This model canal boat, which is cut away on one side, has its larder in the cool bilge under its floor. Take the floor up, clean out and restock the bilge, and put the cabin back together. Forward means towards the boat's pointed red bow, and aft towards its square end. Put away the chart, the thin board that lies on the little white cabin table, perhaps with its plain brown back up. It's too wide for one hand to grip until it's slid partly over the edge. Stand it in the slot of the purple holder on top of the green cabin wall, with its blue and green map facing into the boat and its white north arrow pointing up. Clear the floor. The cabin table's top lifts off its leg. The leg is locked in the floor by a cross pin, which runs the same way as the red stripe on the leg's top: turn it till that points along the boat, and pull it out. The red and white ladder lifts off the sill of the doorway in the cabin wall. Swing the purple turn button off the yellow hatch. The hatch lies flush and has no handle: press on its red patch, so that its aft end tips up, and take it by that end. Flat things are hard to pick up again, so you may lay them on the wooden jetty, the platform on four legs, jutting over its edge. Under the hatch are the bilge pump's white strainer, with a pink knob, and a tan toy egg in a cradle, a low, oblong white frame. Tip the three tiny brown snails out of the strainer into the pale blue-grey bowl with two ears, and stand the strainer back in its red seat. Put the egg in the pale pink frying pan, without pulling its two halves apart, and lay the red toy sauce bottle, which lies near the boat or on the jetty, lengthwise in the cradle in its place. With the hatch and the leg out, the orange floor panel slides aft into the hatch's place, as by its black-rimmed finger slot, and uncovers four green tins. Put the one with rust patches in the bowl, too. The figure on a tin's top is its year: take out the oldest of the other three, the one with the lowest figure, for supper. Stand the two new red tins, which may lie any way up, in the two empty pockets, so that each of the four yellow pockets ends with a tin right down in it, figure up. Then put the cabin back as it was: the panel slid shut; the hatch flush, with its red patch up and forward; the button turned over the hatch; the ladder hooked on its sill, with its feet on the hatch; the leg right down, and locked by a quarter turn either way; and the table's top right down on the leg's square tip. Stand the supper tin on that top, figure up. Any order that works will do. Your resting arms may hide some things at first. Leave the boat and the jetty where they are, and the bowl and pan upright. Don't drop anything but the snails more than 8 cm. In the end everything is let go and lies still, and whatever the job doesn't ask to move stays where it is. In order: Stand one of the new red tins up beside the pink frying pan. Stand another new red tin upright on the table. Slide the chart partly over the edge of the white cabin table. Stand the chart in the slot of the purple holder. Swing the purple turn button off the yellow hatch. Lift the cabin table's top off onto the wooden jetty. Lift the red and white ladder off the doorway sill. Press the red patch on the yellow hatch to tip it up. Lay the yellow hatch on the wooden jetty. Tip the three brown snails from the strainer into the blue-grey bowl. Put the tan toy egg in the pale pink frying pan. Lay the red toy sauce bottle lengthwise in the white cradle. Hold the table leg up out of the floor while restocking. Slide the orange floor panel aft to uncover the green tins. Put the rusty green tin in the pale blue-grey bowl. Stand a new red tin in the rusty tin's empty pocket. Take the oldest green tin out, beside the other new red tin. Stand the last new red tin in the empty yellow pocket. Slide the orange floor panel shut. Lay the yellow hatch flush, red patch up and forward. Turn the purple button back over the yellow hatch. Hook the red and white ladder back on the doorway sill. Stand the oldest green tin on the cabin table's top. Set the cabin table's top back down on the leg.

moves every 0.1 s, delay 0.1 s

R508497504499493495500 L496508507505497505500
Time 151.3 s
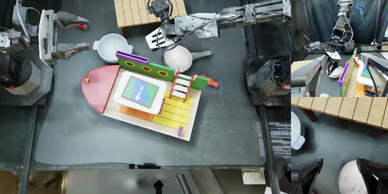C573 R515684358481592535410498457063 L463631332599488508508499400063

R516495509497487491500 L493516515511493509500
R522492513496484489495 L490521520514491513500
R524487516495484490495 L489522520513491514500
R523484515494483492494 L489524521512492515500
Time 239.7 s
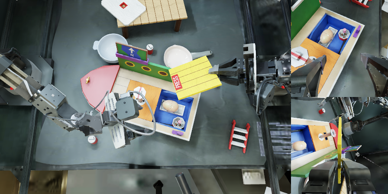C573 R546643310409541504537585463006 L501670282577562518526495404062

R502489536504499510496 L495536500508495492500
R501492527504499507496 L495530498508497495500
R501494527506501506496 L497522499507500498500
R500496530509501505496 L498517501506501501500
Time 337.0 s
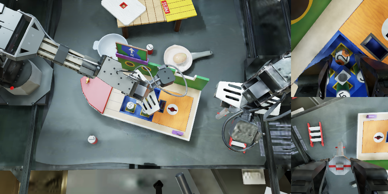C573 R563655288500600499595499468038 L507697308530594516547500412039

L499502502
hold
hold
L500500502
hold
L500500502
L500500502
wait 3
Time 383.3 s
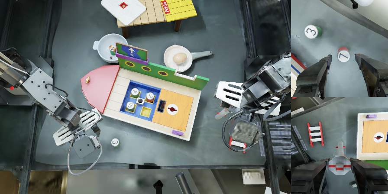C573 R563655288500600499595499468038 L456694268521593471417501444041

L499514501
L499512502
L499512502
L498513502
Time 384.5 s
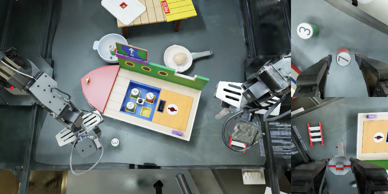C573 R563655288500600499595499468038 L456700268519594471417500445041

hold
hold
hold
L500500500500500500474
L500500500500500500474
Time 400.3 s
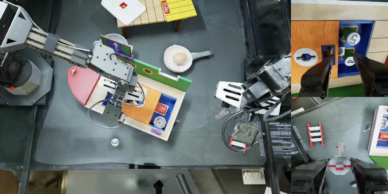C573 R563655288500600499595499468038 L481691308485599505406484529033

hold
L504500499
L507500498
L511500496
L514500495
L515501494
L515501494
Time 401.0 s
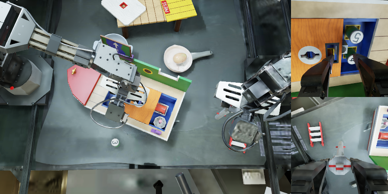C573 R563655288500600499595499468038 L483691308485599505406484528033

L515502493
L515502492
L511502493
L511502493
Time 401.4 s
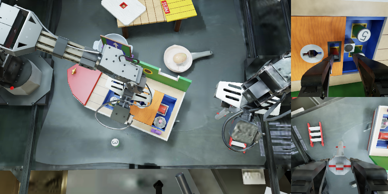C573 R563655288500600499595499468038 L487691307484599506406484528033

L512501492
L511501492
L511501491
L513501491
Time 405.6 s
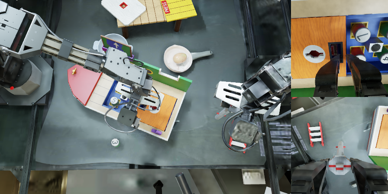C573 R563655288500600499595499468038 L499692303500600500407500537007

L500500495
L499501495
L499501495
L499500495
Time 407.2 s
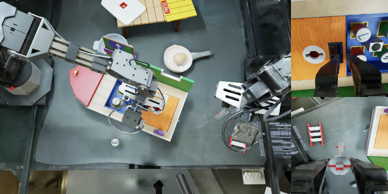C573 R563655288500600499595499468038 L501692302497600501407497536007

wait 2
L503498500500499499494
L506497499500498499494
L508496499
L510494499500497498494
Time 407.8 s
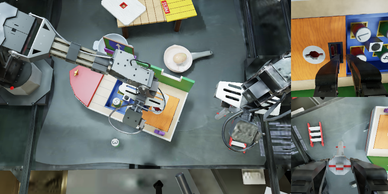C573 R563655288500600499595499468038 L501692302496600501407496536007

L514494498499496497494
L517494498499496496494
L520494498499496495494
L522494498499496494494
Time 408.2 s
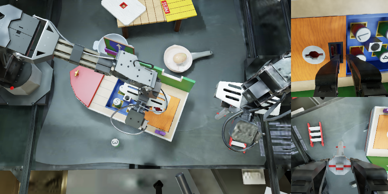C573 R563655288500600499595499468038 L502692302494600501406494534007

L522494498499496494494
L522494499499497494494
L522493499499497494494
L522494500499497495494
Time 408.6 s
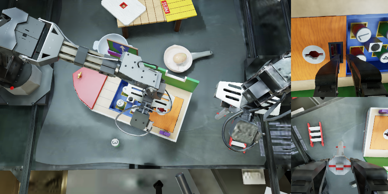C573 R563655288500600499595499468038 L505692301495600501405495532007

L519494501500497495494
L518494501500497495494
L519494502500497494494
L518494502499497494494
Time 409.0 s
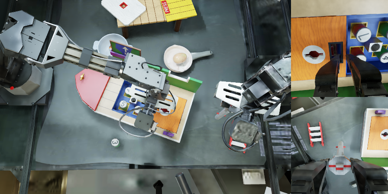C573 R563655288500600499595499468038 L508692301495600501405495531007

L519493502499497494494
L520493502500497494494
L519494502500497494494
L517494503500497494494
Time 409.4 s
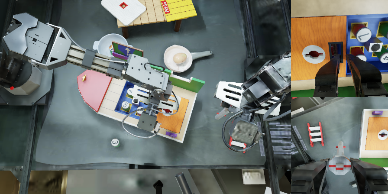C573 R563655288500600499595499468038 L510692300495600501404495529007

L514494504500498495494
L513493504500498495494
L513493504500498495494
L513493504500498495494
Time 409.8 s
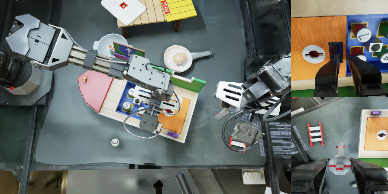C573 R563655288500600499595499468038 L511692300496600501404496529007

L512493504500498495494
L512493504500498495494
L512494504500498495494
L514494505500498495494
L516493506500497494494
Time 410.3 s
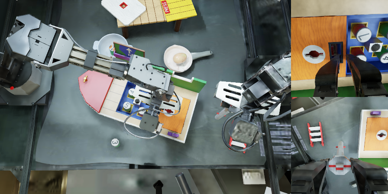C573 R563655288500600499595499468038 L511692300495600501404495529007

L518493507500497494494
L519493508500497495494
L520492509500496494494
L519492510500496494494
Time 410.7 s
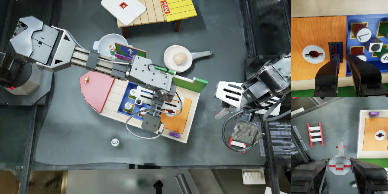C573 R563655288500600499595499468038 L512692300496600501404496528007

L517493510500497495494
L516493510500497495494
L514492511500497495494
L514493511500497494494
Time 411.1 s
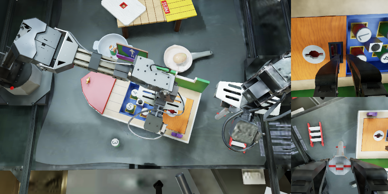C573 R563655288500600499595499468038 L514692299495600501404496528007

L513493510500497495494
L513493511500497495494
L511494510500498495494
L508495508500498494494
L507496508500498495494
L505497507500499495494
L503499506500500495494
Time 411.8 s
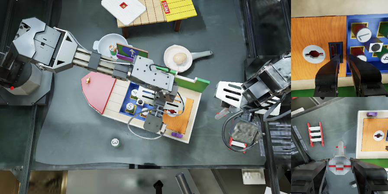C573 R563655288500600499595499468038 L514692299496600500404497528007

L502499506500500496494
L502499506500499497494
L503499507
L503498506
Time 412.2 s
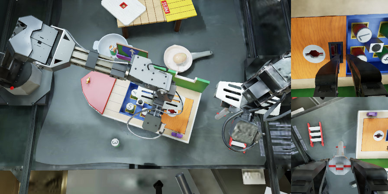C573 R563655288500600499595499468038 L514692299499600500404499528007

L502499506
L502499506
L502499506
L503499506
L502499506
L500498505502500502514
L498497503503500505506
L497496502504501508516
L496495503504501509510
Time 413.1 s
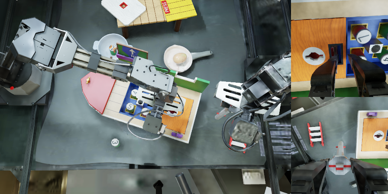C573 R563655288500600499595499468038 L513693298495600501404495529016

L496494505504500509507
L496493505505500509500
L498494507504500506500
L500494508503499502500
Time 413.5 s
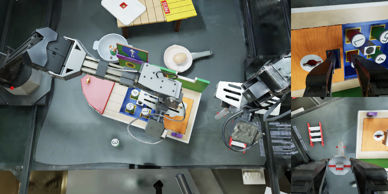C573 R563655288500600499595499468038 L511692297483598504406483530024

L502496509
L502496510
L503496510
L502496510
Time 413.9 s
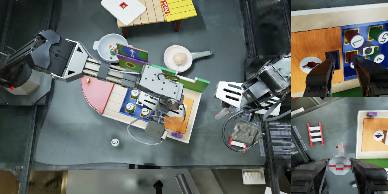C573 R563655288500600499595499468038 L511692296482598505407481531024

L502496508
L502496506
L502496505
L501496503
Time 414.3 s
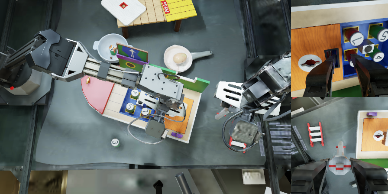C573 R563655288500600499595499468038 L511692298482598506407481530024

L501496502
L500497500
L500497500
L500497500
L500497500
L500498500
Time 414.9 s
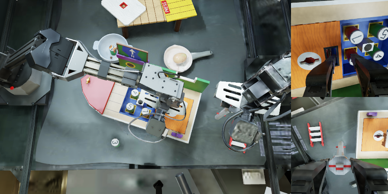C573 R563655288500600499595499468038 L511692298482598506406481529024

hold
hold
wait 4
L497501501
L495501502
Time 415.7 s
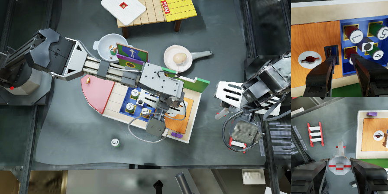C573 R563655288500600499595499468038 L511691298482598506406481529024

L493501502
L492501502
L492502502
L492502502
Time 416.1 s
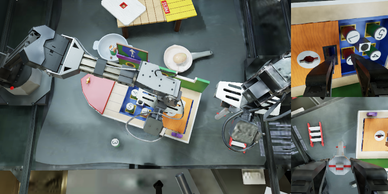C573 R563655288500600499595499468038 L509691299483598506406482529025

L491502503
L492502502
L492502503
L491502502
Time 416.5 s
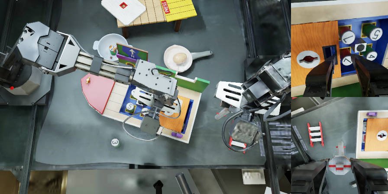C573 R563655288500600499595499468038 L507691300483598506406482529025

L492502502
L492503503
L491503503
L491503503
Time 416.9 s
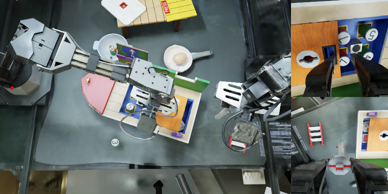C573 R563655288500600499595499468038 L505691300483598506406482529025

L491504503
L491504503
L491503503
L491504503
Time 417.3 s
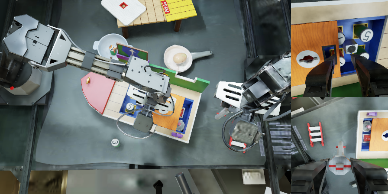C573 R563655288500600499595499468038 L502691301483598506406482529025

L490504503
L491503503
L491504503
L490504503
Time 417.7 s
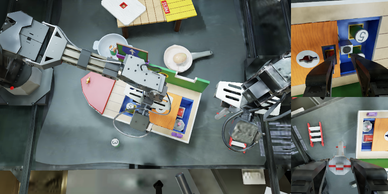C573 R563655288500600499595499468038 L500690302483598506406482529025

L491504503
L491504503
L490504504
L491505504
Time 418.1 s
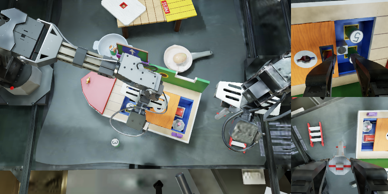C573 R563655288500600499595499468038 L497690303483598506406482529025

L491505503
L491504503
L491504503
L491504503
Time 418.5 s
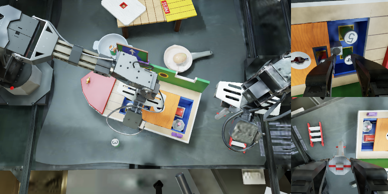C573 R563655288500600499595499468038 L495690304483598506406482529025

L491505503
L491505502
L491505503
L491505503
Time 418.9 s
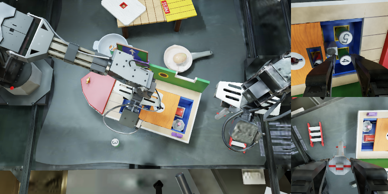C573 R563655288500600499595499468038 L492690304483598506406482529025

L491504503
L491504503
L490505504
L491506503
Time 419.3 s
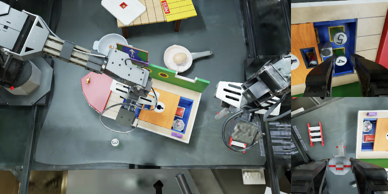C573 R563655288500600499595499468038 L490690305483598506406482529025

L491505503
L490506503
L491506503
L491506503
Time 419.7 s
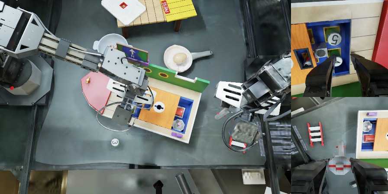C573 R563655288500600499595499468038 L487690306484598506406483529025

L490506503
L491505503
L490505503
L490506503
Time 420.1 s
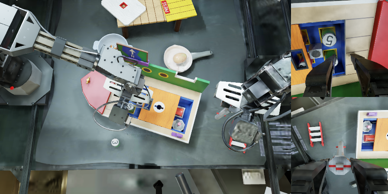C573 R563655288500600499595499468038 L485690307484598506406483529025

L492506503
L492506503
L492506503
L494506502
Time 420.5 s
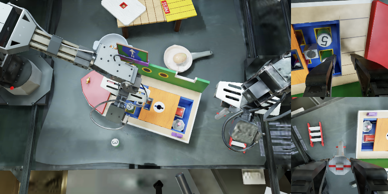C573 R563655288500600499595499468038 L483690307484599506406483529025

L495506502
L497507501
L497507501
L497507501
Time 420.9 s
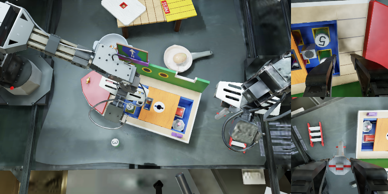C573 R563655288500600499595499468038 L482690308484599506406483529025

L497507501
L497506501
L498506501
L498506500
L499505500
